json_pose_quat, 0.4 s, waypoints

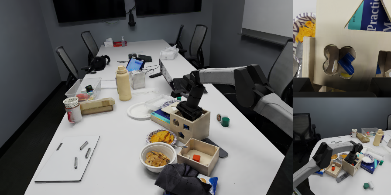R 511 -115 89, 25 23 -94, 2 -97 -23, 33. Camera 82 549 618, 67 -61 -42, -70 -71 -8
{"arm": {"position": [0.511, -0.115, 0.089], "rotation": [0.117, -0.985, 0.004, -0.125], "gripper": 0.033}}

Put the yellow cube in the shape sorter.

{"arm": {"position": [0.517, -0.115, 0.120], "rotation": [0.121, -0.985, 0.001, -0.121]}}
